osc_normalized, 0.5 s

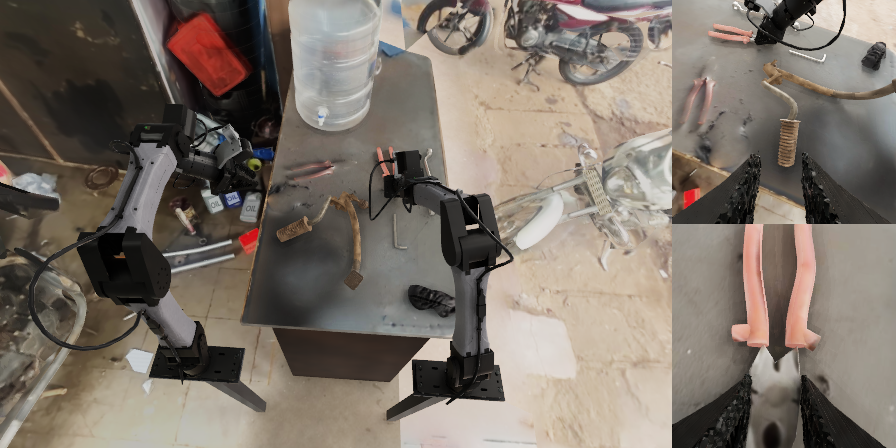R 561 -172 15, 64 11 -76, 15 -99 -1, 33. L 360 202 254, 23 -74 -63, -94 -35 7, 30. Camera -162 -9 922, 53 1 -85, 6 -100 2

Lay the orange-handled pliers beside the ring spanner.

[0.004, 0.002, -0.055, 0.001, 0.005, 0.000, 1.00, 0.001, -0.002, -0.002, -0.001, -0.009, 0.011, 0.36]
